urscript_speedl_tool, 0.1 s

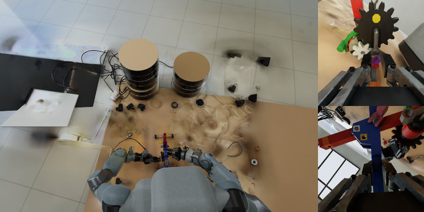R 40 1295 217, -88 40 26, 4 60 -80, 18. L -3 1431 172, 98 19 -9, 3 -55 -84, 16. Camera 1517, 0 92 40, 100 0 0

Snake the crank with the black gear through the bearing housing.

speedl(in_tool([0.000, 0.000, 0.000, 0.00, 0.00, 0.00]), a=5) # right
rq_move(255) # right
speedl(in_tool([-0.001, 0.017, -0.003, -0.13, -0.02, -0.42]), a=5) # left
rq_move(255) # left
